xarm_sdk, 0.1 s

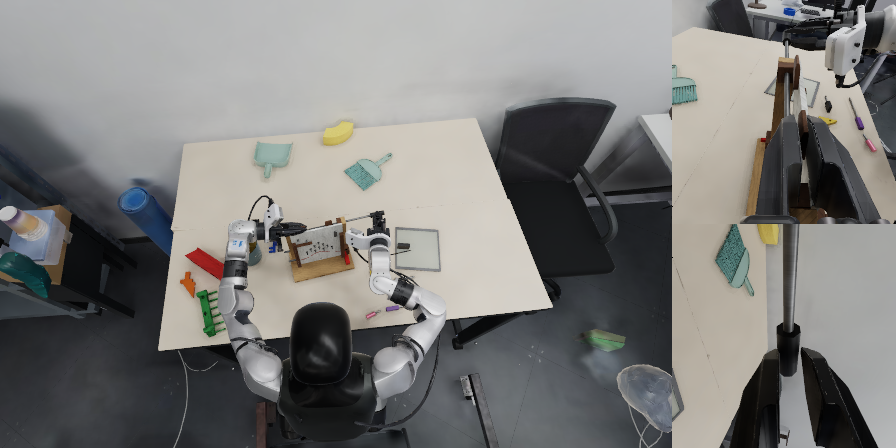R 434 -148 205, 96 -7 -27, 27 5 96, 14. L 393 64 228, 17 -95 -25, -97 -20 11, 5. Camera -85 -32 1110, 48 0 -88, -3 -100 -2
right.set_servo_cartesian([434.2, -147.5, 205.0, 105.5, 3.7, 86.9])
right.set_gripper_position(137)
left.set_servo_cartesian([392.8, 64.4, 228.0, 157.0, -74.4, -55.9])
left.set_gripper_position(51)

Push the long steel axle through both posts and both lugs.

right.set_servo_cartesian([430.8, -134.7, 204.7, 105.3, 4.0, 86.9])
right.set_gripper_position(0)
left.set_servo_cartesian([392.7, 64.4, 228.0, 156.9, -74.4, -55.6])
left.set_gripper_position(0)
